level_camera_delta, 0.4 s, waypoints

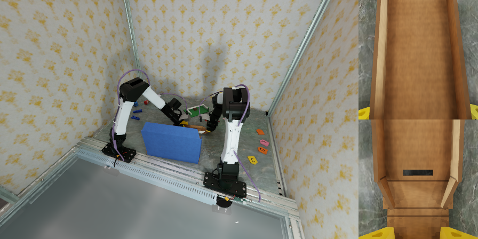R 196 672 717, -26 97 4, 19 1 98, 31. L 44 696 748, 69 70 -15, -20 -2 -98, 53. Camera 710, 0 64 77, 100 0 0

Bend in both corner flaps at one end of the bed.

R500508501500500500504 L504500502502500500490
